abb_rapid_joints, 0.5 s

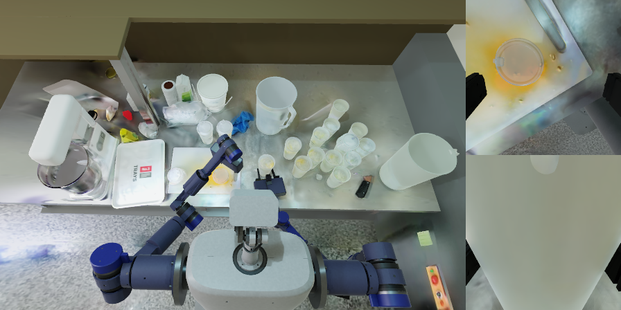R joints -74 82 47 -101 -79 34 81, 505 -112 45, 98 17 -9, 17 -98 0, 67. L joints 14 115 -54 -74 -19 124 -18, 472 77 163, 4 -5 -100, -57 -82 2, 75. Camera -3 37 1286, 43 2 -90, 2 -100 -1
T_ROB_R: MoveAbsJ [-74.2,82.2,47.1,-101.2,-79.0,34.1,80.9], vmax, fine, tool0;
T_ROB_R: g_MoveTo 66.7;
T_ROB_L: MoveAbsJ [13.9,115.1,-54.1,-73.5,-19.3,123.7,-17.5], vmax, fine, tool0;
T_ROB_L: g_MoveTo 75.2;

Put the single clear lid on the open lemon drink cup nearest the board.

T_ROB_R: g_MoveTo 64.2;
T_ROB_L: MoveAbsJ [16.9,111.5,-51.7,-78.1,-21.7,124.7,-21.2], vmax, fine, tool0;
T_ROB_L: g_MoveTo 82.0;
